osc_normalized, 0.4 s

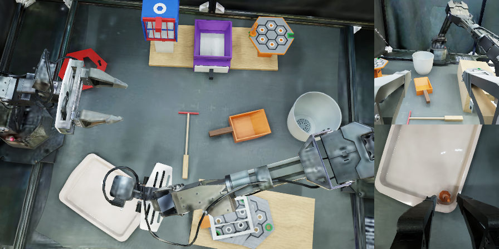R -155 132 44, 7 49 -87, 99 -13 1, 26. L 9 177 272, 2 -100 -3, -100 -2 6, 65. Camera -225 24 916, 29 2 -96, 10 -99 1

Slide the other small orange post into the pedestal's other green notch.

[-0.005, -0.001, 0.000, 0.000, 0.000, 0.000, 0.25, 0.000, 0.000, 0.000, 0.000, 0.000, 0.000, -1.00]
